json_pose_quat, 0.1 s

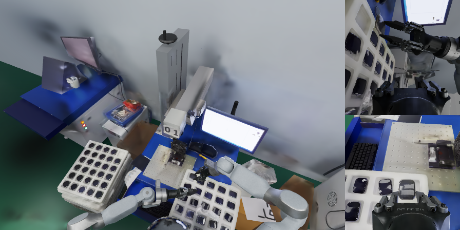R 503 -128 98, 14 52 -84, 96 -27 0, 40. L 379 -123 162, 21 -96 -17, 3 -17 99, 33. Camera -40 -18 1295, 68 4 -73, 5 -100 -1
{"right": {"position": [0.503, -0.128, 0.098], "rotation": [0.169, -0.764, -0.581, -0.223], "gripper": 0.040}, "left": {"position": [0.379, -0.123, 0.162], "rotation": [0.640, 0.761, 0.078, 0.069], "gripper": 0.033}}

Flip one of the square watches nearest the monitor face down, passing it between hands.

{"right": {"position": [0.494, -0.140, 0.115], "rotation": [0.180, -0.744, -0.603, -0.225], "gripper": 0.000}, "left": {"position": [0.381, -0.129, 0.160], "rotation": [0.639, 0.762, 0.078, 0.069], "gripper": 0.032}}
